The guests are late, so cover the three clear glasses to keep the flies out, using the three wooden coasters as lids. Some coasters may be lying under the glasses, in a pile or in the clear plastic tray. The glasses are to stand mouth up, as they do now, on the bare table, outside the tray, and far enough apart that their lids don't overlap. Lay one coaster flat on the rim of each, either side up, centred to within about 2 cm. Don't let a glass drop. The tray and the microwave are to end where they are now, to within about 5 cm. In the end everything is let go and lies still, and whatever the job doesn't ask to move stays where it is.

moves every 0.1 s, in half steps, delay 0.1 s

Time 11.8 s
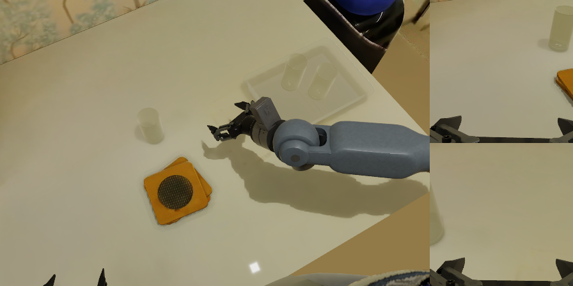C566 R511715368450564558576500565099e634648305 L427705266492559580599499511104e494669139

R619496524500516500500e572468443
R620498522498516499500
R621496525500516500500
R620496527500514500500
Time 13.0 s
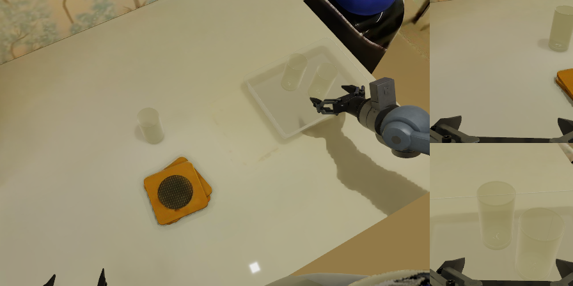C566 R584712386472564572593501536099e661617279 L427705266492559580599499511104e494669139

R545504508
R531504504
R513504500
R507504499
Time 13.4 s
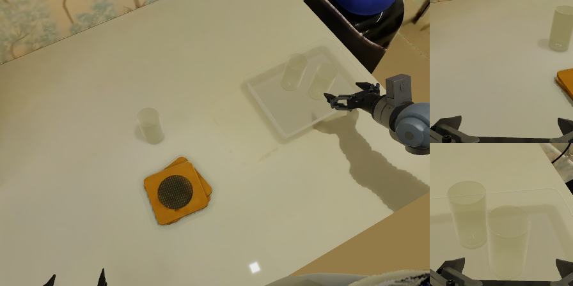C566 R590712387473564572594500534099e662614278 L427705266492559580599499511104e494669139

hold
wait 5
R496508509
R491516518
R482532538
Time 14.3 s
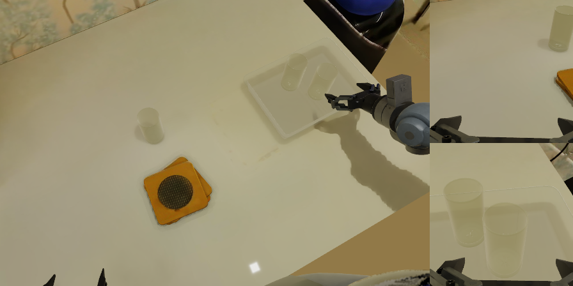C566 R589715388473565571594501535099e661618280 L427705266492559580599499511104e494669139

R477542558
R476546564
R481544562
R486534553
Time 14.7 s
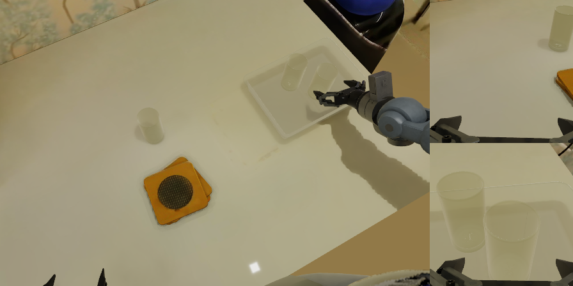C566 R584724398473565571594501535099e657630285 L427705266492559580599499511104e494669139

R488528543
R492516530
R495510520
R497502512
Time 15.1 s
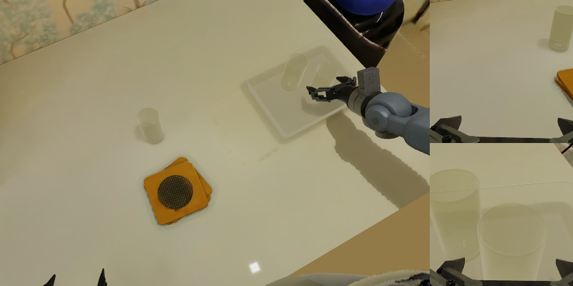C566 R583729404473564572594501534099e653637289 L427705266492559580599499511104e494669139

R496498505
R496496503
R496498503
R496498503
R496498503
hold
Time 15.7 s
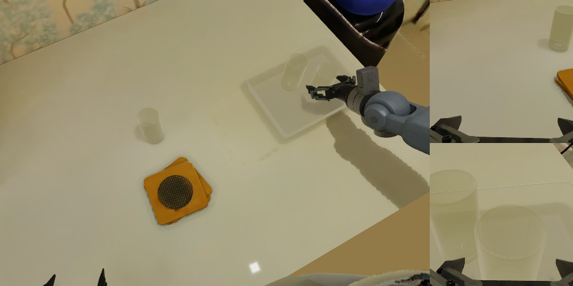C566 R582729405473564572594500534099e653637289 L427705266492559580599499511104e494669139

hold
hold
R500498500500502500460
R500500500500502500460
R498500499500500500460
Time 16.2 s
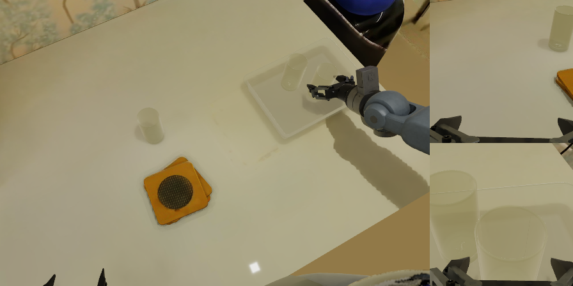C566 R582729405474564572594500534070e653637289 L427705266492559580599499511104e494669139

R500498500500500500460
R500498500500500500460
R500500500500500500460
R500500500500500500460
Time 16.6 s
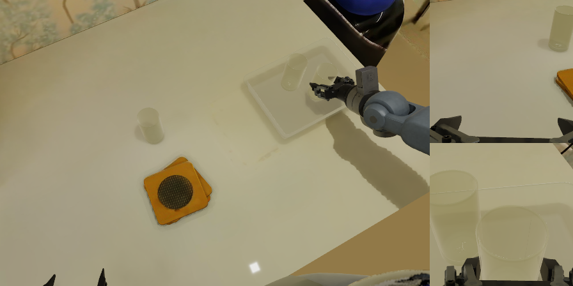C566 R582729405474564572594500534062e653637289 L427705266492559580599499511104e494669139

R500476500
R500454500
R499438506
R499436506
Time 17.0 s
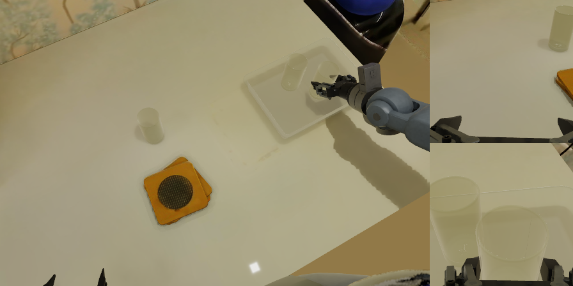C566 R582722404474565571594501534062e654633288 L427705266492559580599499511104e494669139

R498440504
R499438506
R497438505
R500438504
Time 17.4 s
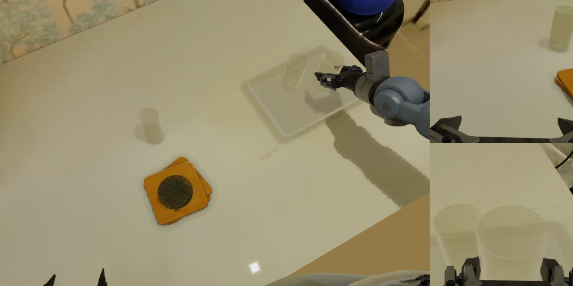C566 R582712404474565571594501534062e656629287 L427705266492559580599499511104e494669139

R500460504
R500482504
hold
R501498503
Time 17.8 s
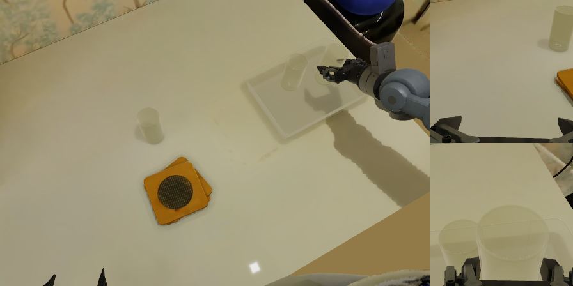C566 R582707405474565572594500534062e657627286 L427705266492559580599499511104e494669139

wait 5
R487490489
R478482476500498500490
R443468448500490500490
R423458430500488500490
R391460428499486502490
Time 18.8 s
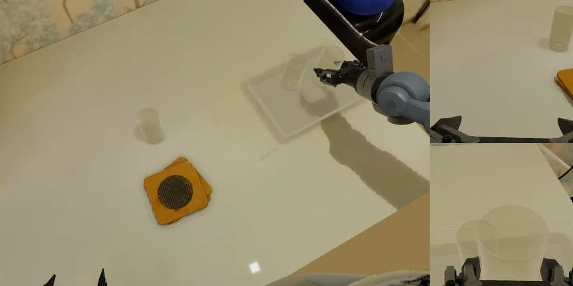C566 R574702396471565571593500537062e657627286 L427705266492559580599499511104e494669139

R378466435500486500490
R363478452501488503490
R359488466501488503490
R359504479499488502490e432598554
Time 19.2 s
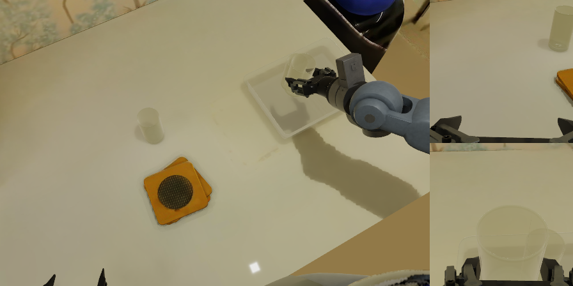C566 R548697387466564569590500544062e651635292 L427705266492559580599499511104e494669139

R365514491500490500490e419598554
R374540504497492501490
R381556516498492499490
R399574531500492500490
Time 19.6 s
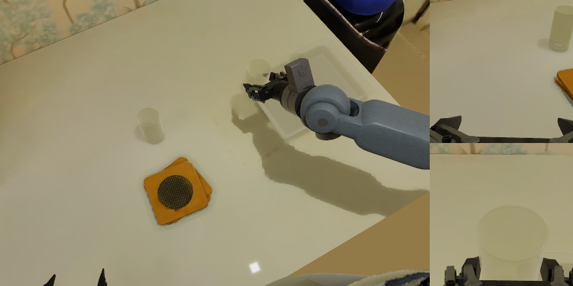C566 R521703388461564566586500550062e634652302 L427705266492559580599499511104e494669139

R408588535500492500490
R425596537498494499490
R431592533498494499490e425522531
R462570524e452508521
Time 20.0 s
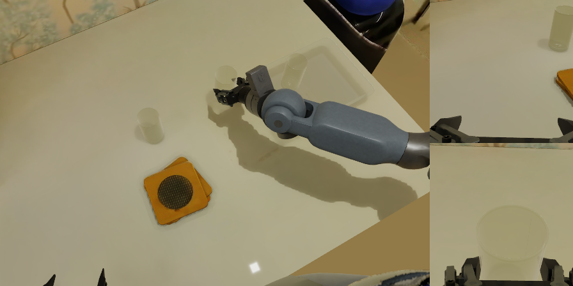C566 R503720394457564564583501555062e619661308 L427705266492559580599499511104e494669139

R488550512
R498534504
R497530496
R496524494
